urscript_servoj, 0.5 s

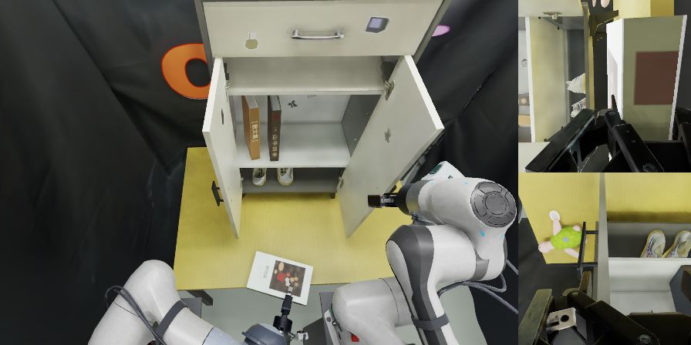R joints 5 -89 -14 -166 -14 106 1, 249 -359 636, 46 2 -89, -1 100 2, 88. L joints -117 91 5 -92 80 96 87, 127 -124 18, 95 -30 0, -1 -1 -100, 42. Camera -87 -12 1343, 53 0 -85, -3 -100 -2
servoj([0.0842, -1.5457, -0.2508, -2.8893, -0.2470, 1.8445, 0.0179]) # right
rq_move(0) # right
servoj([-2.0438, 1.5937, 0.0929, -1.6078, 1.4041, 1.6729, 1.5212]) # left
rq_move(135) # left

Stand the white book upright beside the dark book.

rq_move(2) # right
servoj([-2.1059, 1.3259, 0.0574, -1.9551, 1.3982, 1.6432, 1.3779]) # left
rq_move(251) # left
